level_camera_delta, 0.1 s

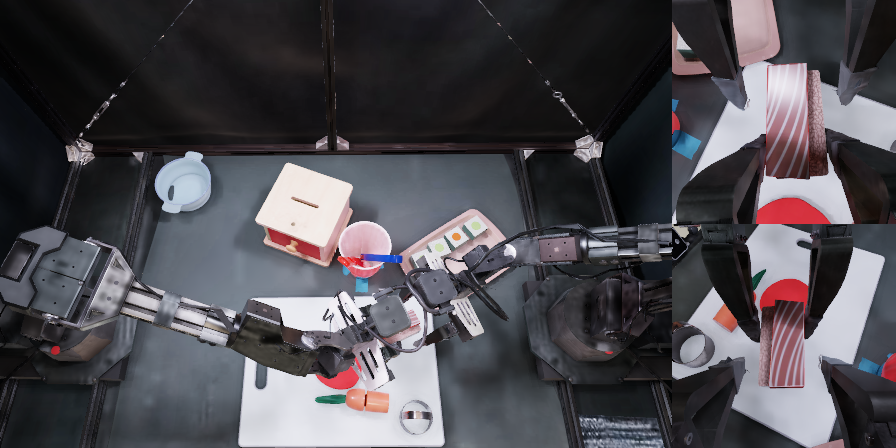R 112 815 217, -63 71 -30, -42 1 91, 59. L 77 820 199, 63 72 30, 42 2 -91, 37. Camera 937, -1 89 45, 100 2 0

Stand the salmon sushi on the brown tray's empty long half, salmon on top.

R499499497500499500501 L500497500500500499463
